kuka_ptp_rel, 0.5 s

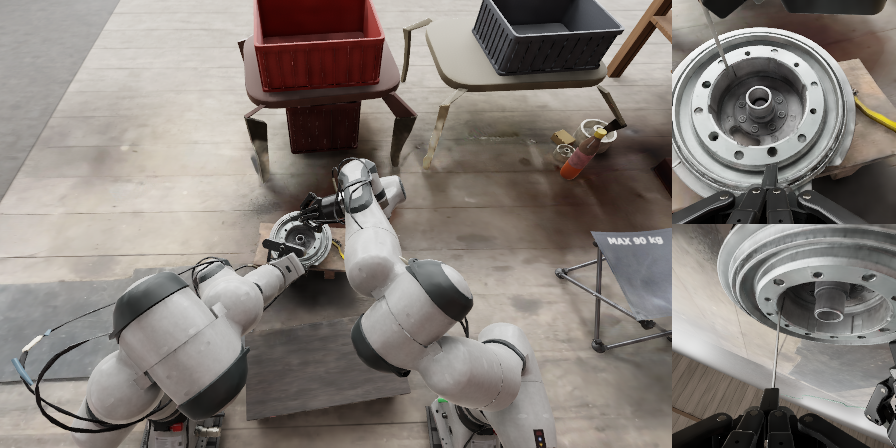R joints -89 -44 112 -118 115 103 33, 502 106 233, 2 87 -49, -92 -17 -36, 3. L joints 69 -28 -114 -165 2 213 -41, 400 105 136, 64 -21 -74, -30 -95 1, 0. Camera -137 -19 1177, 55 0 -84, 1 -100 1

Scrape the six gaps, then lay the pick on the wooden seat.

R: PTP_REL {A1 -1.77, A2 1.26, A3 1.72, A4 -1.56, A5 1.40, A6 -5.28, A7 -2.77}
R: GRIP(0.0)
L: GRIP(0.3)
